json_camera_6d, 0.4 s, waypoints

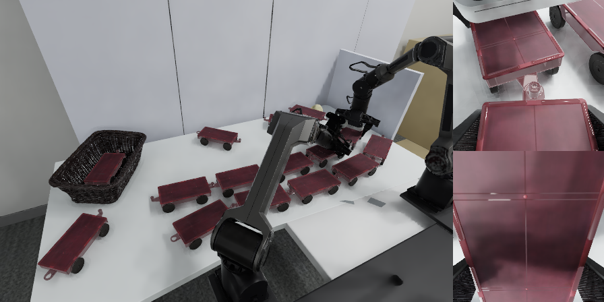R 528 -85 1026, 19 65 73, -75 -38 53, 75. L 425 -21 941, 71 19 68, 52 51 -69, 75. Camera 569, 0 -81 -58
{"right": {"position": [0.528, -0.085, 1.026], "rotation": [-0.628, 0.653, -0.423, -0.755, -0.380, 0.535], "gripper": 0.075}, "left": {"position": [0.425, -0.021, 0.941], "rotation": [0.476, -0.841, -0.256, 0.522, 0.505, -0.687], "gripper": 0.075}}

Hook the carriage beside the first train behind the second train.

{"right": {"position": [0.528, -0.085, 1.026], "rotation": [-0.628, 0.653, -0.423, -0.755, -0.380, 0.534], "gripper": 0.064}, "left": {"position": [0.426, -0.025, 0.939], "rotation": [0.477, -0.839, -0.261, 0.523, 0.510, -0.682], "gripper": 0.065}}
